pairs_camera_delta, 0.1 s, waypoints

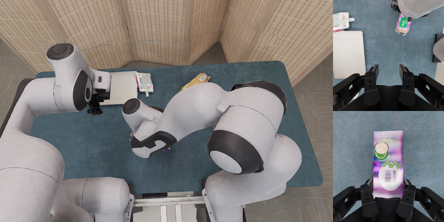R -79 142 1035, 14 49 86, -20 87 -46, 54. L -264 -22 848, 2 40 92, 4 91 -40, 43. Camera 1078, -1 -40 -92

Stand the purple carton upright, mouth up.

R: position x=+7 y=-41 z=-11 rotation rx=-1.8 ry=-10.0 rz=+3.4 grip=-1 | L: grip=-40
